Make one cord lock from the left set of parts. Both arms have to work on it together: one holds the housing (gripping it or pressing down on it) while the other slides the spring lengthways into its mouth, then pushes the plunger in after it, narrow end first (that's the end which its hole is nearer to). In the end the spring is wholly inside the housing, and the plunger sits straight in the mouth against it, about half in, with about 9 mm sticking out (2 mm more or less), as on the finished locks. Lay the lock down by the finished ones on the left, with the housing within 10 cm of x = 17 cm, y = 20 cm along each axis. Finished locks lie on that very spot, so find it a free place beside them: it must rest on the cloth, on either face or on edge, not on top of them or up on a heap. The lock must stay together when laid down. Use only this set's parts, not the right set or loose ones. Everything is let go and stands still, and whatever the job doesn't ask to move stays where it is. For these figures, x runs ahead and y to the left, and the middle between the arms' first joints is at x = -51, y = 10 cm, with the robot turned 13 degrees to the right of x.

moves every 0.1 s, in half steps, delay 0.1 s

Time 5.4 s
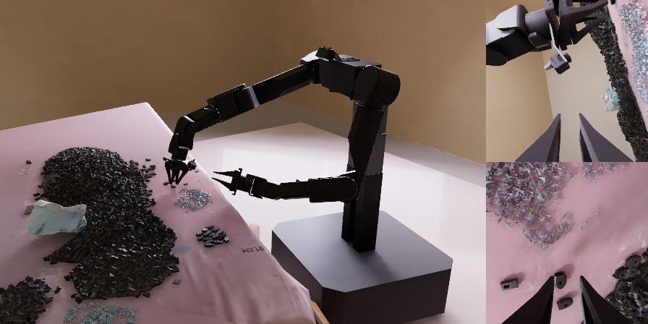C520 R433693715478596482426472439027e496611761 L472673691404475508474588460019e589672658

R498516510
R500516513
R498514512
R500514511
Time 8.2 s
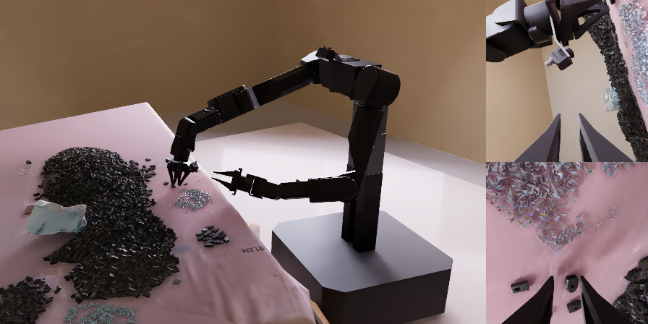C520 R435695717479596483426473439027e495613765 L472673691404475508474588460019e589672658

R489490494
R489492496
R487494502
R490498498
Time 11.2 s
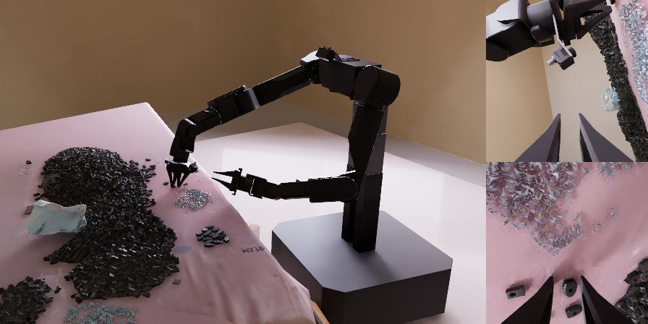C520 R434696717480596481426472439028e496613763 L472673691404475508474588460019e589672658

R503496497
R503492497
R501490496
R499490497
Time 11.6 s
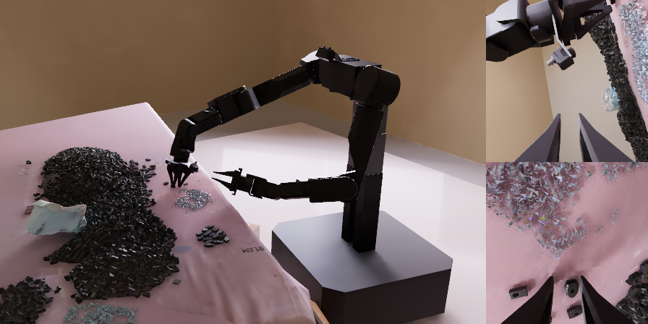C520 R435696717480596482426473439028e496613764 L472673691404475508474588460019e589672658

R497488497
R495488496
R495488496
R494488498
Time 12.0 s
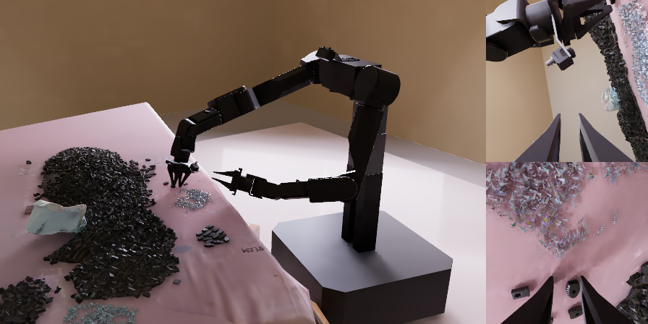C520 R435696717481596482426473439028e496614764 L472673691404475508474588460019e589672658

R495488496
R492490499
R492490497
R492490499
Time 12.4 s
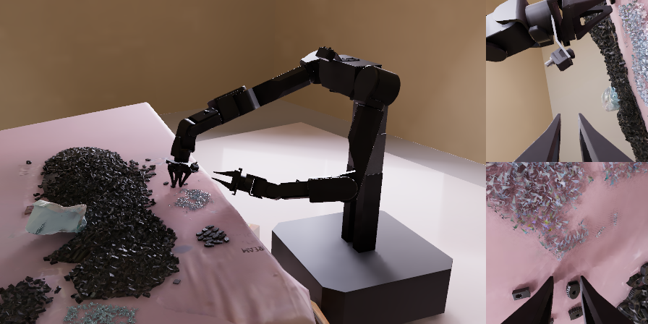C520 R436696716481596481426474439028e496614764 L472673691404475508474588460019e589672658

R494492500
R496496501
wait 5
R500492500
R497488501
R499484497
R497482497
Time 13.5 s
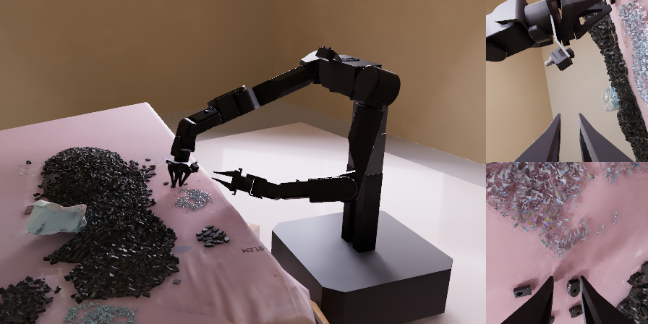C520 R436695717481597482425474439028e496614765 L472673691404475508474588460019e589672658

R495484496
R492488497
R492492499
R490496505
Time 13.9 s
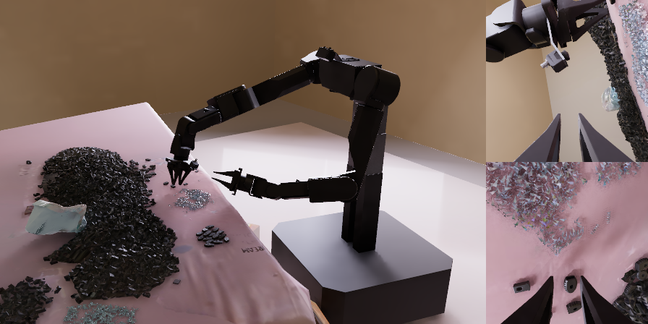C520 R435693716482596480425473439028e495613765 L472673691404475508474588460019e589672658

R488500510
R491502507
R493500502
R492498504
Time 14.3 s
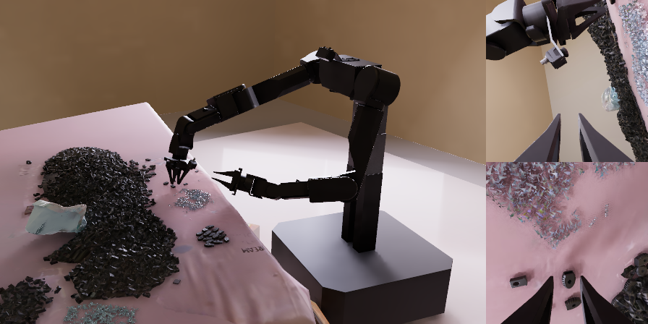C520 R434693717482596480425473439028e495612764 L472673691404475508474588460019e589672658

R490498505
R490498505
R492498504
R492498504
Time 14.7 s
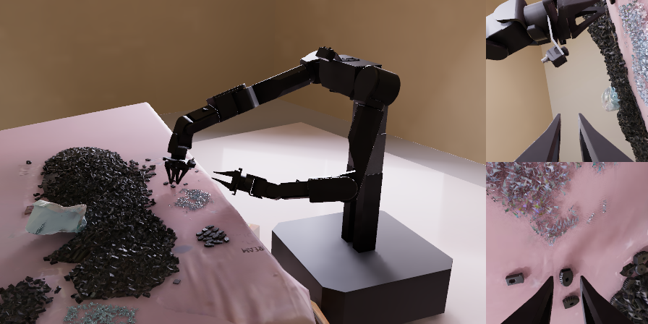C520 R433693718482596480425473439028e496611761 L472673691404475508474588460019e589672658

R492504504
R495508502
R499510504
R499510504
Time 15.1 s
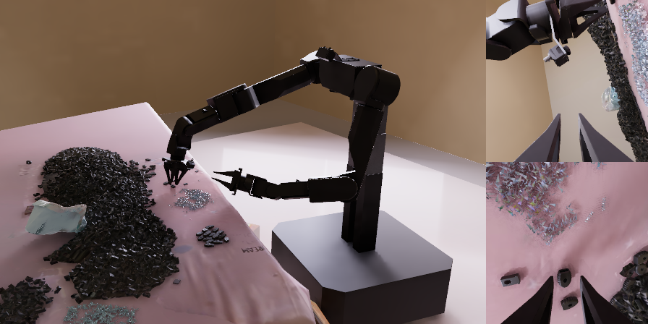C520 R432694717482596479425473439028e496610758 L472673691404475508474588460019e589672658

R500512506
R502514505
R501512503
R503510503
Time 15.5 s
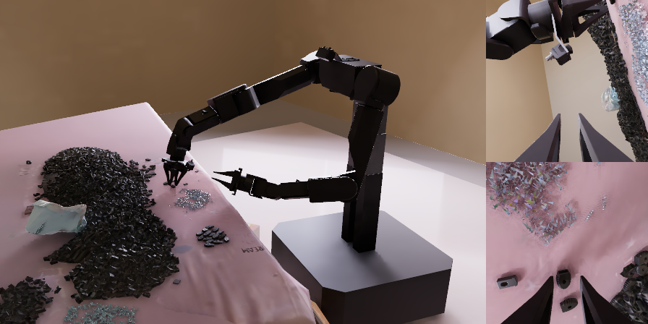C520 R431695718481596479426472439028e497610756 L472673691404475508474588460019e589672658

R504508506
R502504501
R503504497
R503506503
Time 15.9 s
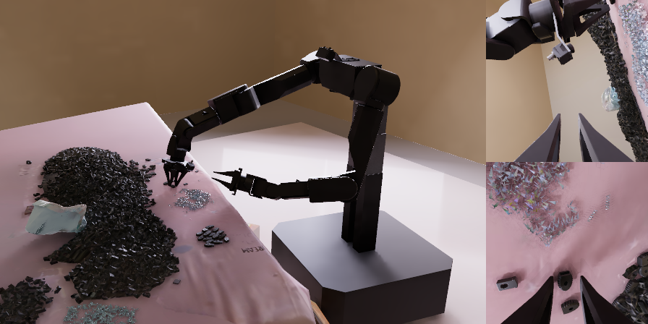C520 R431696718481596480425473439028e497610755 L472673691404475508474588460019e589672658

R501504503
hold
hold
hold
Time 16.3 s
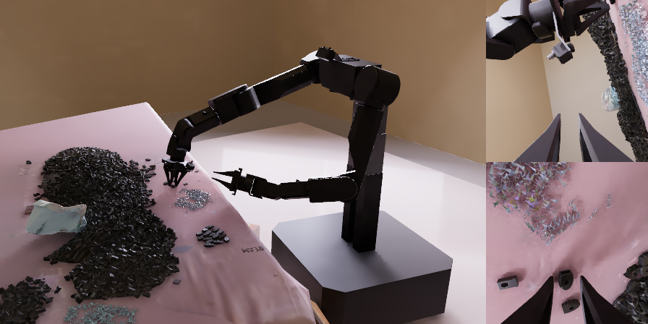C520 R431696718481596481425473439028e497610755 L472673691404475508474588460019e589672658

hold
hold
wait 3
R503500499
R503500497
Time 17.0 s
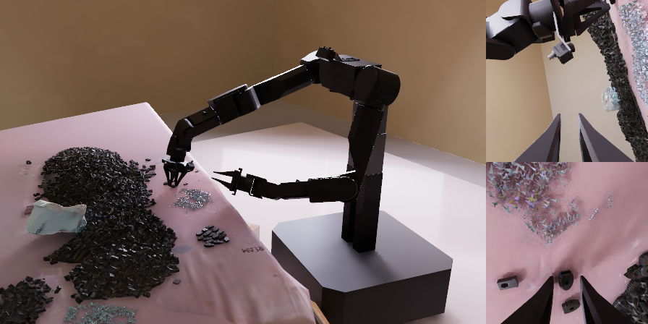C520 R431696719481596481425473439028e497610755 L472673691404475508474588460019e589672658

R504498489
R503496492
R504498495
R503496492
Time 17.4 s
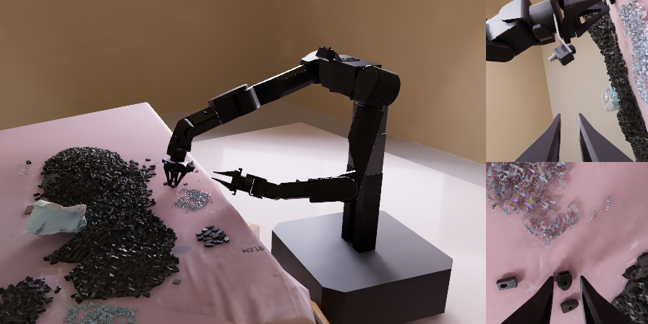C520 R431695717480596482426473438028e497610755 L472673691404475508474588460019e589672658

R503498499
hold
hold
hold
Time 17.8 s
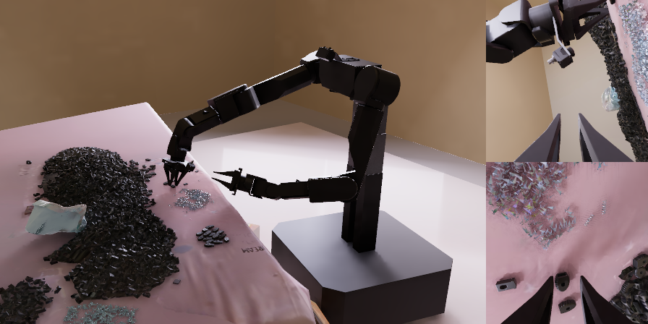C520 R432695717480596481426473438028e497610756 L472673691404475508474588460019e589672658

hold
R502504501
R502504501
R501504503
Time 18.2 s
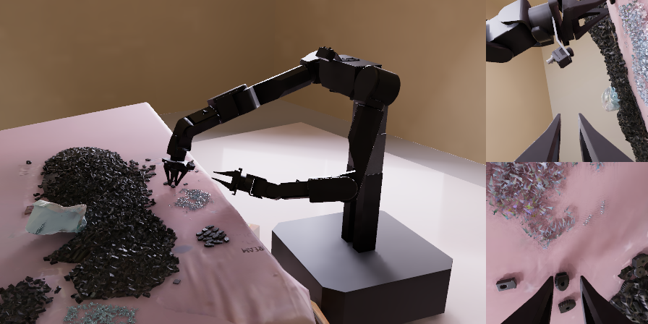C520 R432695717480596480426472439028e497610757 L472673691404475508474588460019e589672658

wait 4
R499502504
R499504504
R500504500
R501504496
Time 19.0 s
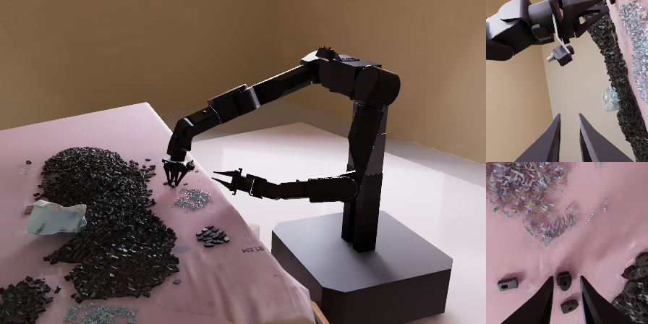C520 R432695717481596480425473440028e497610756 L472673691404475508474588460019e589672658

R501502496
hold
hold
hold
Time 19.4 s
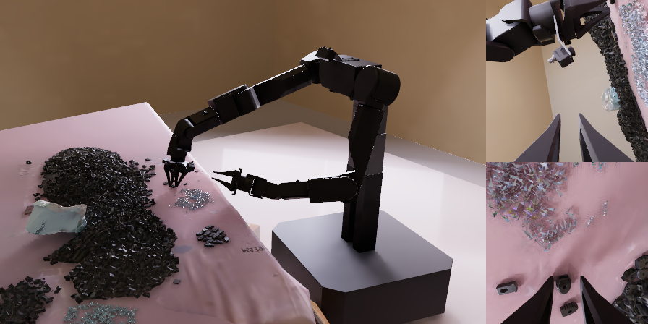C520 R432695717481596480425473439028e497610755 L472673691404475508474588460019e589672658

R499504502 L497502501
R500508500 L497504503496502501500
R502508501 L495506502
R503508499 L496512505494502498500
R503506499500500500473 L497514503
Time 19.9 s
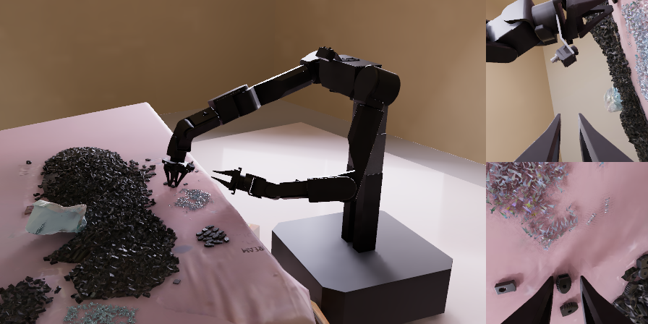C520 R431696717481596480426473439028e498610754 L472672691404474509472587459019e588672658

R504508499502500501473e502504501 L499514504
R506498496498500499486 L499510502
R505492498499498497486 L500508500
R505482491495504496486 L499508502
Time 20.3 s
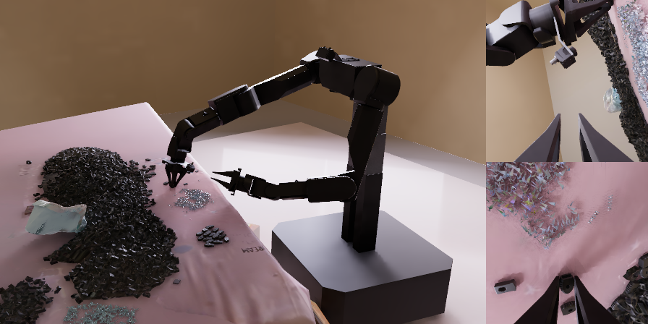C520 R432696718480596482426473439016e497610754 L472673691404475509473587458019e588672658

R500472494496512499490 L499506502
R498464489489524496490 L500506500
R496460488485534495490
R500460483486536493490
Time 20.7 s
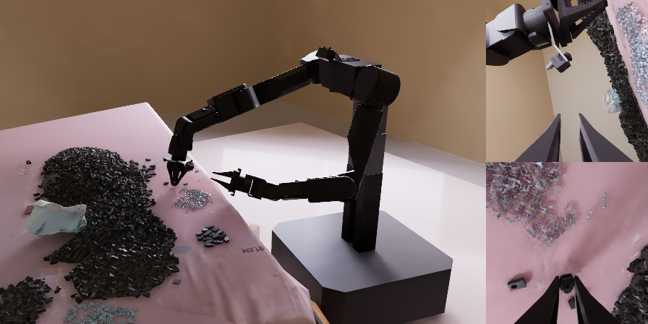C520 R433694718481597484417475450016e496611760 L472674691404475510473587458019e588672658

R501458479483536494490
R502464484486538493490
R505470485484536492490
R509470482484536492490e515562540
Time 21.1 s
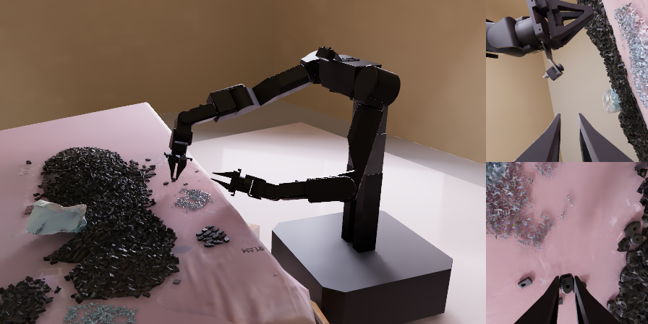C520 R434688717481597484405478477016e496615768 L472674691404475510473587458019e588672658

R509468480483536494490e522570533
R509466476479538492490
R508464479484536496490
R508464477484536496490
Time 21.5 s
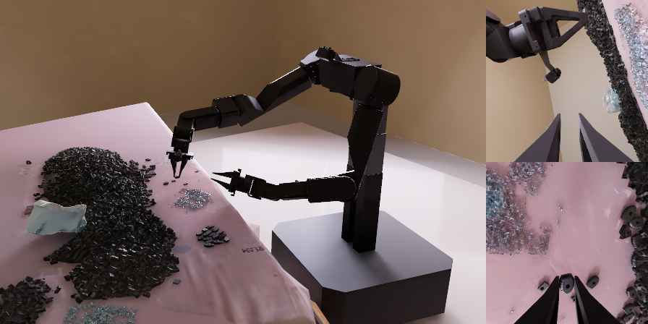C520 R436685716483597484402483506016e500628773 L472674691404475510473587458019e588672658

R513466475484534496490
R517468470485534495490
R517466464484534496490
R519466466485534495490
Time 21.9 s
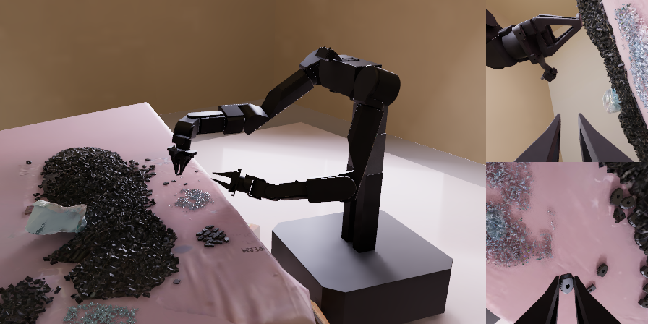C520 R438682715482597484407489535016e505638773 L472674691404475510473587458019e588672658

R519468471485534495490
R519472471484534496490
R518474473485534495490
R520476473488534493490
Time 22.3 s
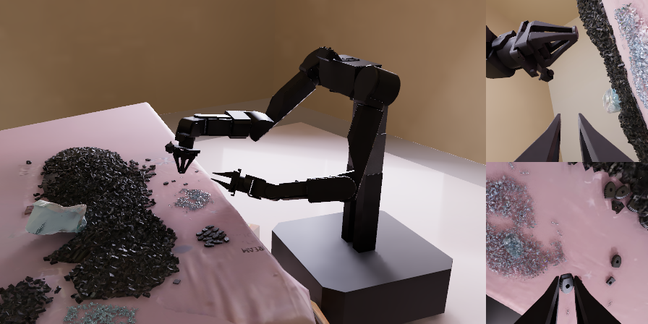C520 R442679711482597482420497560016e511645769 L472674691404475510473587458019e588672658

R520474475487536495490
R520474475487534495490e516514487
R522478476488534493490e502504501
R521480478491532495490
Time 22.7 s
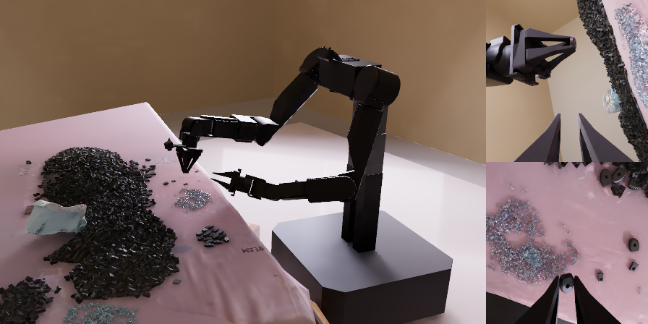C520 R446677707483596480441506580016e515649765 L472674691404475510473587458019e588672658

R521482484493532495490
R518486492496534494490e480482520
R516486491495532496490
R517480483493532495490
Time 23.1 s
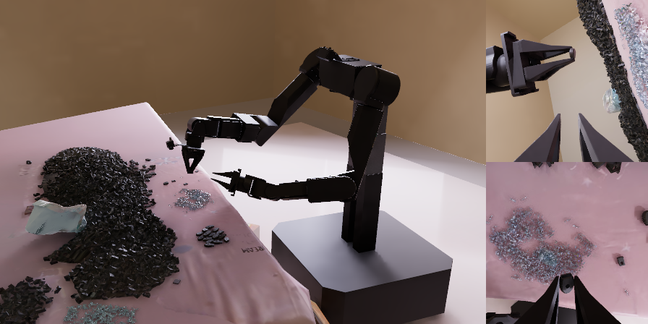C520 R450677705483597480466513593016e513648767 L472674691404475510473587458019e588672658

R522478476489532494490e486482497
R523482477491530495490
R516476478491532495490
R520478473489532494490e490482481
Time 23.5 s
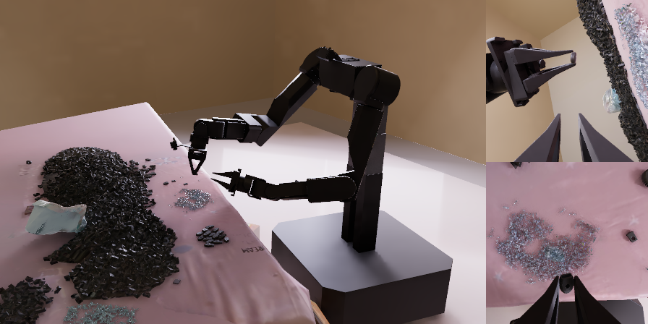C520 R454677704483597481495518598016e512647766 L472674691404475510473587458019e588672658

R523476466489530494490
R520474469491530497490
R518476468489530494490
R511480474491516495490e484476490
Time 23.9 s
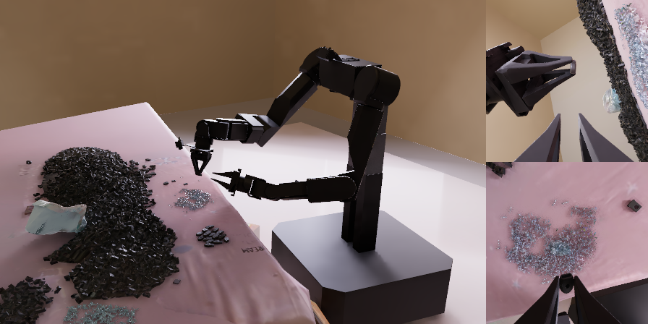C520 R459677701483597481522522595016e513646762 L472674691404475510473587458019e588672658

R507480481492514497490e480474497
R500480494496520499490
R505484493495520496490
R504484489494512498490
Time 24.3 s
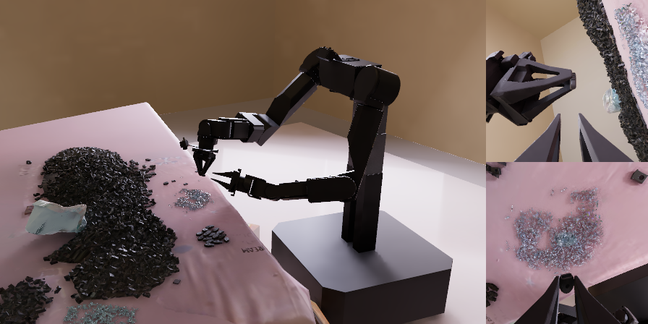C520 R462676699483597480537525589016e512644760 L472674691404475510473587458019e588672658

R506484483496504499490
R509486482494506498490e484478498
R505486487e481476506
R496480494
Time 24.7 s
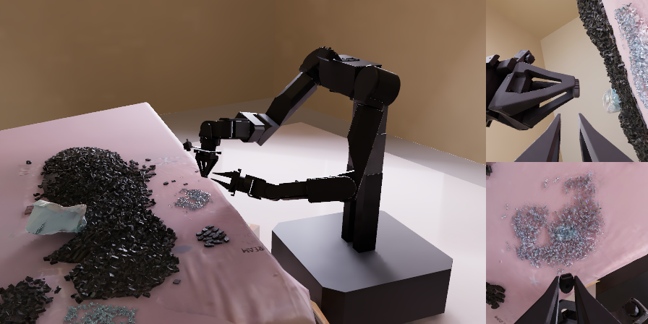C520 R465677696485597479544526586016e511643759 L472674691404475510473587458019e588672658

R492478499
R495482496
R496480494
R495482496
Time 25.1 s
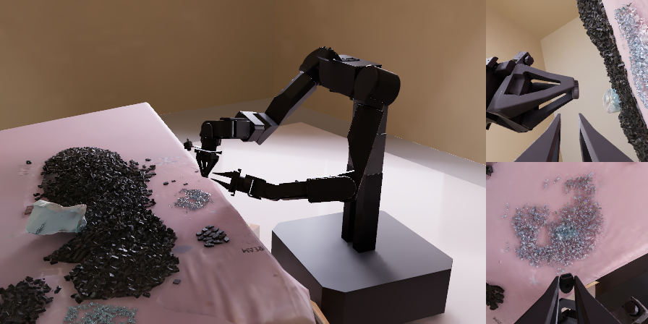C520 R465677696484597480544525586016e511642759 L472674691404475510473587458019e588672658

R495482496
R495482496
R495484496
R497492497
hold
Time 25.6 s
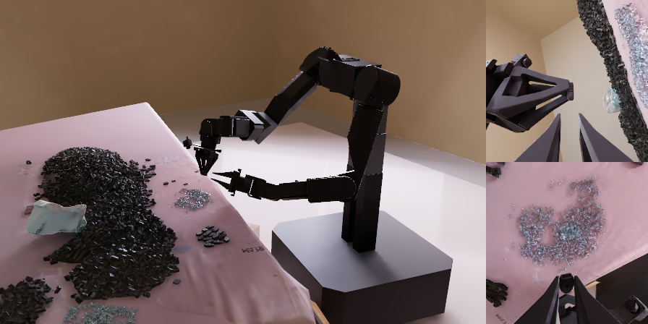C520 R464675696483596479543527586016e510641759 L472674691404475510473587458019e588672658

hold
hold
L492502505
L485504512
L488504510
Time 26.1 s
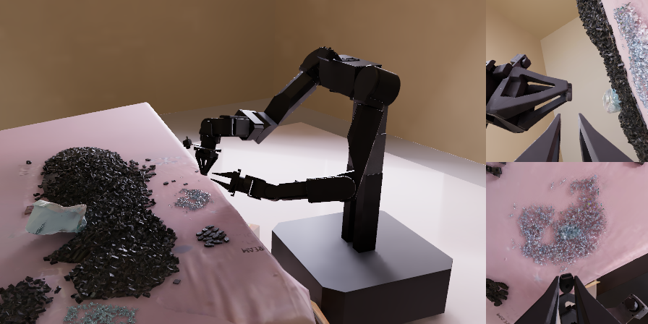C520 R464675696483596478543527586016e510641759 L471674691404475510474586457019e587671658

L488500517
L488500515
L488500510
L490498511
